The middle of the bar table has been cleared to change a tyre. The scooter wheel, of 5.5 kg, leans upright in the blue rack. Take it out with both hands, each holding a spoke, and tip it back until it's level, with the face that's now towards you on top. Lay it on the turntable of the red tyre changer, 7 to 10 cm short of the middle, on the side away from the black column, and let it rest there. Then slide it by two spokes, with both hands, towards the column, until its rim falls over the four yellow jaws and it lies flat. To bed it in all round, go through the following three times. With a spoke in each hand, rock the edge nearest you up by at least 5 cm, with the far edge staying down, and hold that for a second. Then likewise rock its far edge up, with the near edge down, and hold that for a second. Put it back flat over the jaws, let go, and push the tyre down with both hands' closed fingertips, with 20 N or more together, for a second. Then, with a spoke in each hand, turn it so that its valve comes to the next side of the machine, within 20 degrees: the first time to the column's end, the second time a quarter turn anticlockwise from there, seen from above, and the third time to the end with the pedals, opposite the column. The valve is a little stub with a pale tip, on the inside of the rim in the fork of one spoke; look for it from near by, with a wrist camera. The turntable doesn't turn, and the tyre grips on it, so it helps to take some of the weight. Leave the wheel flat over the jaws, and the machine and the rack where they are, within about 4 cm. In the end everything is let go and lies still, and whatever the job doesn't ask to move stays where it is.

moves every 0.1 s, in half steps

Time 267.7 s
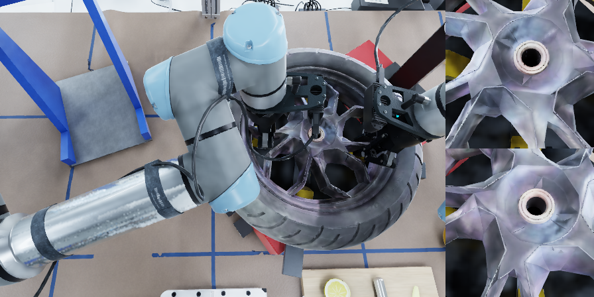C570 R579648301479598505522500597030 L530648309521598498490500401029

R498510498 L498516500
R498510500 L498514500
R500508500 L496512500
R500506500 L496510500
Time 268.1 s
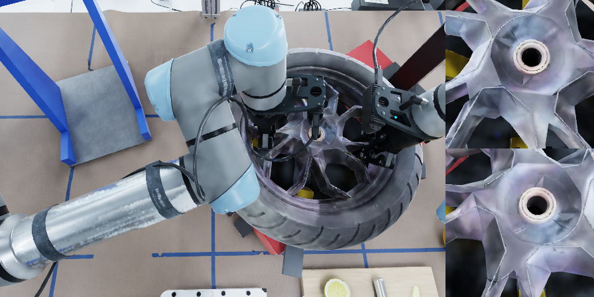C570 R579649301479598505522500597030 L531649309521598498490500401029

R500506500 L496508500
R500504500 L496508500
L496508500
L496506500
L498504500
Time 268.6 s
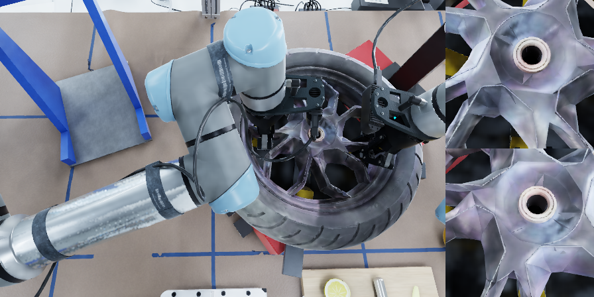C570 R579650301479598505522500597030 L530650309520598498490500401029

hold
hold
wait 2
R500500500500500500495 L500500500502500500495
R498502502500500500495 L500502500502500500495
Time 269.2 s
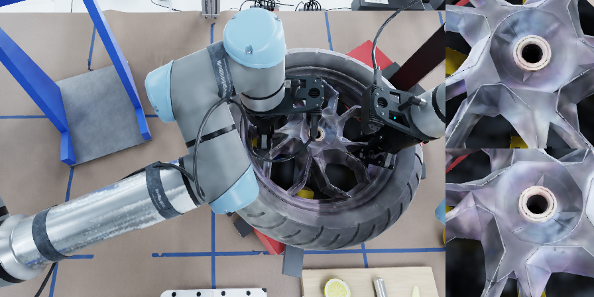C570 R579650301479598505522500597030 L530650309520598498490500400029

R498504502500500500495 L500504502502500500495
R498504502
R498506502500500500495 L502504500500500500494
R498506502 L502504500
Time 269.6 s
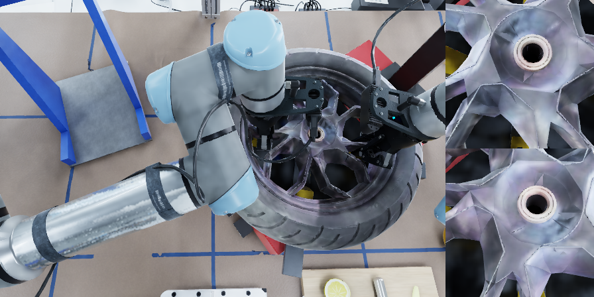C570 R579650301479598505523500597024 L530650309520598499490501400024

R500502502500500500493 L500502500500500500493
R500500500500500500493 L502500500500500500493
R500498500500500500492 L502498500500500500492
R500498500500500500493 L502498500500500500493
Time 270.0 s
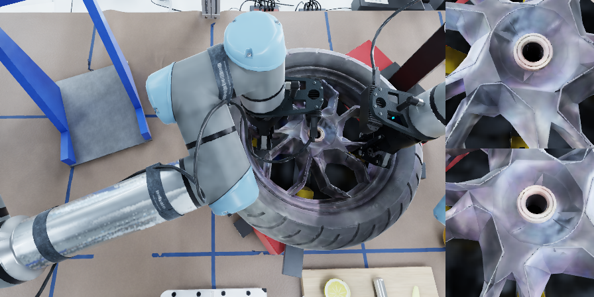C570 R579650301479598505523500597019 L530651309520598498490500400019

L502498500500500500495
hold
hold
hold
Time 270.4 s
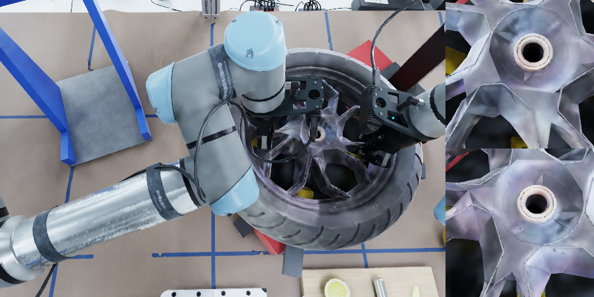C570 R579650301479598505523500597014 L530651309520598498490500400014

R500498500500500500486 L500498500500500500486
R500498500500500500486 L500498500500500500486
R500500500500500500486 L500500500500500500486
hold
L500500500500500500487
L500500500500500500487
R500498500 L500496500500500500487
R500496500 L502494500
R498496500 L504490502
R498494500 L506488502
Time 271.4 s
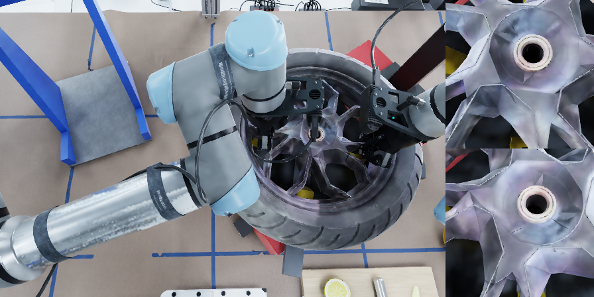C570 R579650301480598505523500597014 L530651309519598498490500400013

R498492502 L506486502
R496492502 L508484504
R496490502 L508482504
R496488502 L506480504
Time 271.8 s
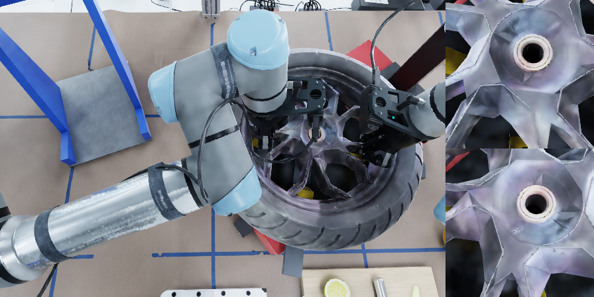C570 R579650301480598504523500597014 L530650308519598498490500400013

R496484502 L506478504
R496482502 L506478506
R496480502 L506474506
R496480502 L506472506
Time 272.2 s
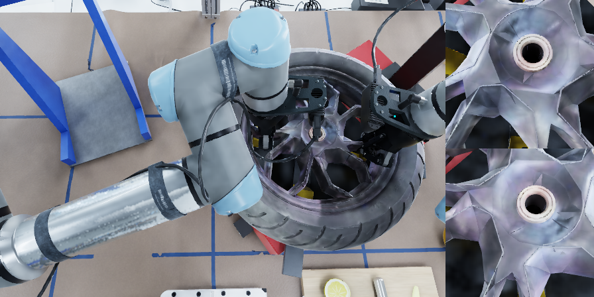C570 R579649301480598504523500597014 L530649308519598498490500400013

R496478502 L506470506
R496476502 L506468506
R496476504 L506468506
R496474504 L506466508
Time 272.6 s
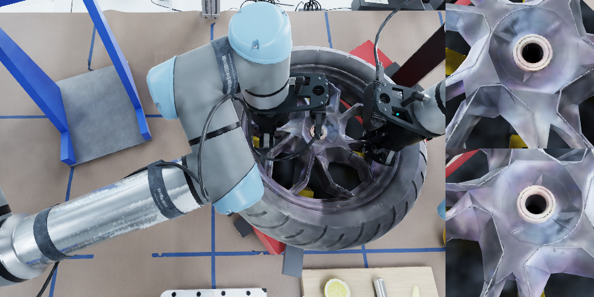C570 R579647301480598504523500597014 L530647308519598498490500400013

R496474506 L506466508
R496472506 L506464510
R496472508 L506466510
R496474508 L506466512
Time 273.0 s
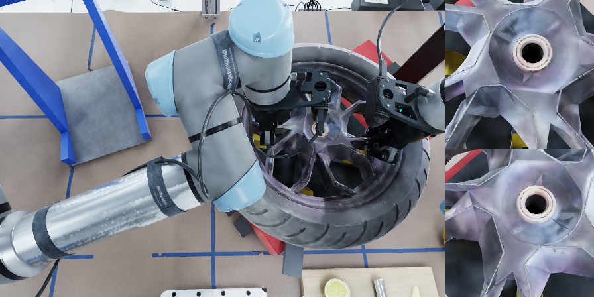C570 R579644302480598504523500597014 L530645309519598498490500400013

R496476508 L506468510
R496478508 L506470510
R496480506 L506472510
R496484506 L506476508
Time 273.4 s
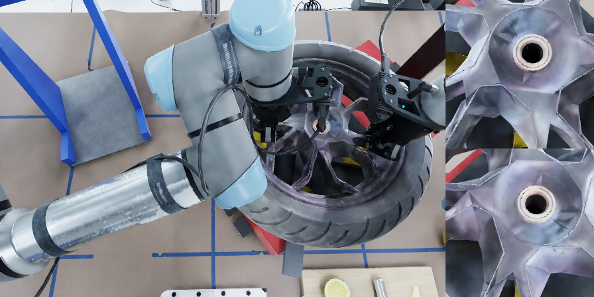C570 R579642303480598504523500597014 L530643310519598498490500400013

R496486504 L506478506
R494490502 L506482506500502498490
R494492502498498502490 L506484504498502498490
R494492502496498502490 L506484504496502498490
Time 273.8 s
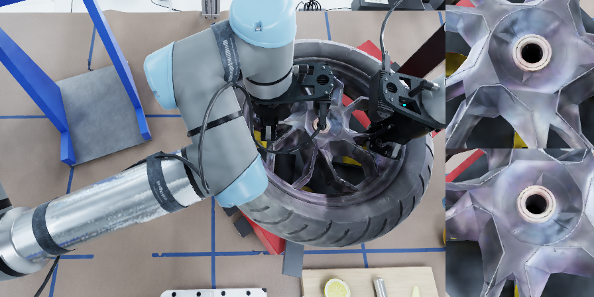C570 R579642303480598504523501597014 L530642310518598497490499400013

R496492502492498502490 L506486504492500498490
R496494502490500502490 L506488504492500498490
R496494500490500502490 L506486504490500498490
R496494500490500502490 L506486504490500498490
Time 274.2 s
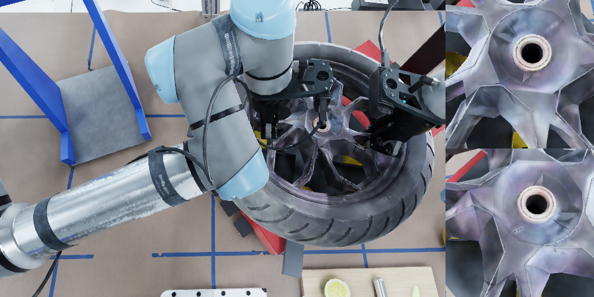C570 R579642303480598500523505597014 L530642310518598494490495401013

R496496500490500502490 L506486504490500498490
R496496502490500502490 L506488504490500500490
R496496502490500502490 L506488504490500500490
R496496502490500502490 L506488504492502500490
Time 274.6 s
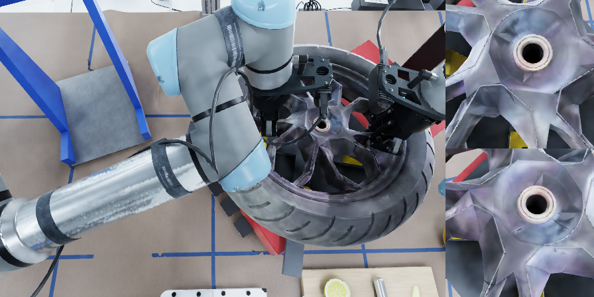C570 R579642302479598496523509597014 L530642310517598489491491401013

R496496502492500502490 L506486504492502498490
R496496502494498502490 L506486502494502498490
R496496502 L506486502
R496496502496498502490 L506486502
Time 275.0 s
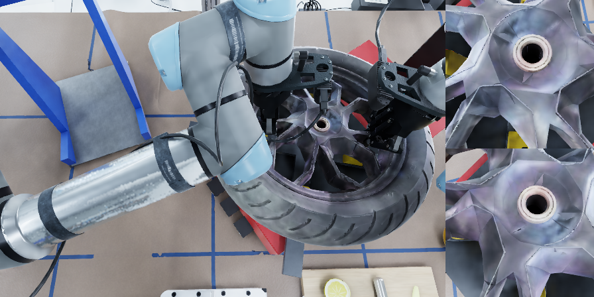C570 R579642302479597493523512597014 L530642310517598486490487401013

R496496502 L506488504498500498490
R496494502 L506488504
R496494502 L506488504
R496494502 L506488504
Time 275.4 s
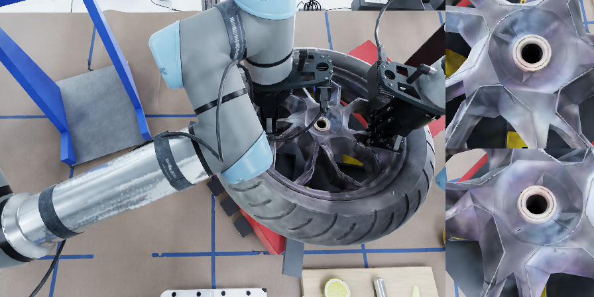C570 R579642303478597491522513597014 L530642310517597485490487401013

R496494502 L506488504
R496496500 L506488504
R496496500 L506488504
R496496500 L506488504
R496496500 L506488504
R496496500 L506488504
R496496500 L506486504
R496496502 L506486504
R496496502 L506486504
R496496500 L506488504
R496496500 L506488504
R496496500 L506488504
R496496500 L506488504
R496496502 L506488504
R496496502 L506488504
R496496502 L506488504
R496496500 L506488504
R496496500 L506488504
R496496500498500502490 L506488504498500498490
R496496500 L506488504
R496496500 L506488504
R496496502 L506486504
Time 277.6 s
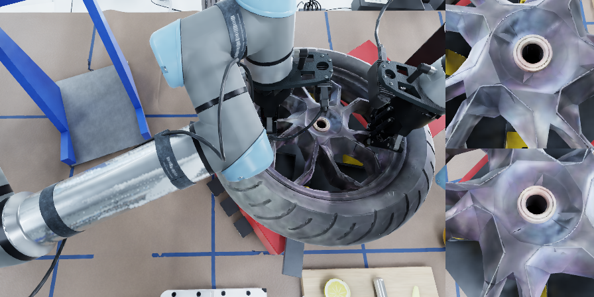C570 R579642302478597491522514596014 L530642309517597484491485402013

R496496502 L506488504
R496496502 L506488504
R496496502 L506488504
R496494502 L506488504
R496494502 L506488504
R496494502 L506488504
R496494502 L506486504
R496496502 L506486504
R496496502 L506486504
R496496502 L506488504
R496496502 L506488504
R496496502 L506488504
R496496502 L506488504
R496496502 L506488504
R496496502 L506488504
R496496502 L506488504
R496496502 L506488504
R496496502 L506488504
R496494500 L506486504
R496492500 L506484502
R496490498 L506482502
R496486498 L506478500
R496484496 L506474500
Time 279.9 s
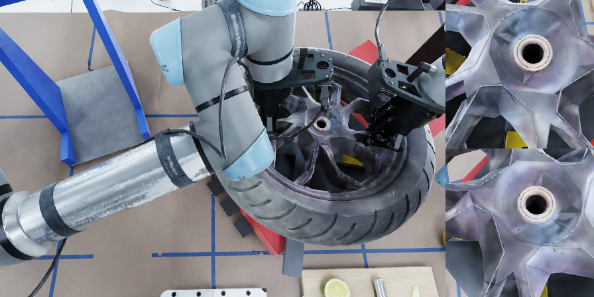C570 R579641302478597490522515596014 L530642309516597484491485402013

R496482496 L506472500
R496482496 L506474500
R496484496 L506474500
R496486498 L506478500
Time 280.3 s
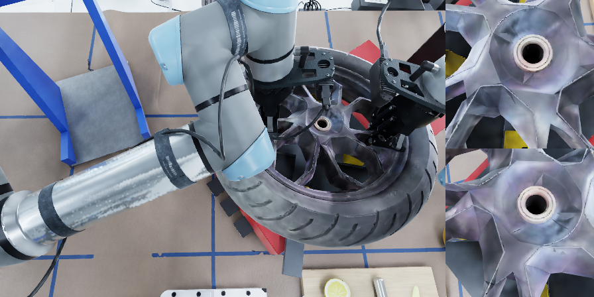C570 R579640302478597490523515596014 L530640309516597483491485402013

R496490498 L506480502
R496492500 L506482502
R496494500 L506484502
R496494500504500500490 L506484504504502498490
R496494500 L506486504506502496490
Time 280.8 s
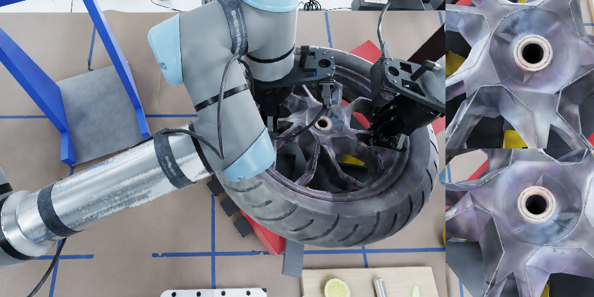C570 R579639302478597490523515596014 L530640309516597484491485402013

R496494500508500500490 L508486504510502496490
R496496500510500500490 L508488504512502496490
R496498500512498500490 L506490502512500496490
R496496500514498499490 L506492500512500496490
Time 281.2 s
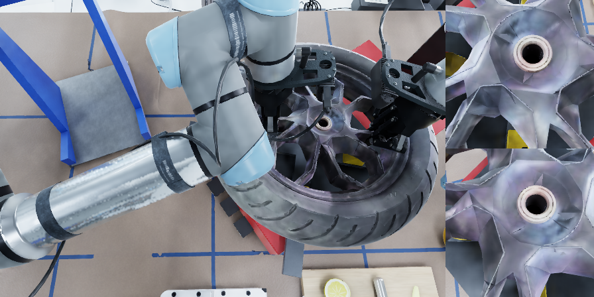C570 R579639302479598494523511597014 L530639309517598488491489401013

R496496500514498499490 L506492500514500496490
R496496500514498499490 L506492500514502496490
R496496500514500499490 L506492502514502496490
R496496500514500499490 L506492502514502496490
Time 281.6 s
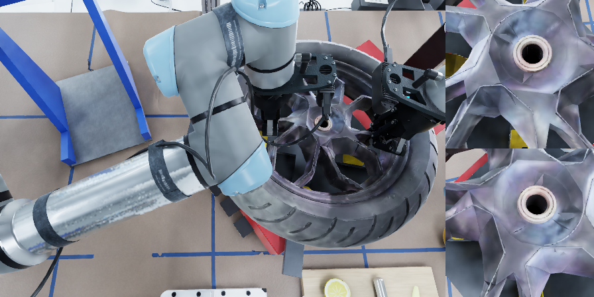C570 R579639302479598499523506597014 L530639309518598493490494401013

R496496500512500500490 L506492502512502496490
R496496500512500500490 L506492502512500496490
R496496500510498500490 L506492500510500496490
R496496500508498500490 L506492500508500496490
